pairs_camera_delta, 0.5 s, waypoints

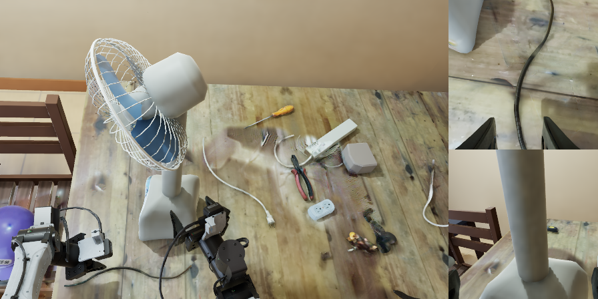R -82 147 948, -51 -74 45, 84 -29 46, 97. L -331 296 1021, 51 35 79, 25 81 -52, 34. Camera 1152, 13 -56 -81

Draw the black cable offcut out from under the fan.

R: position x=+3 y=+1 z=-1 rotation rx=+2.6 ry=+3.8 rz=-2.9 grip=+1 | L: position x=+0 y=+0 z=+0 rotation rx=-0.2 ry=+0.1 rz=-0.5 grip=+1
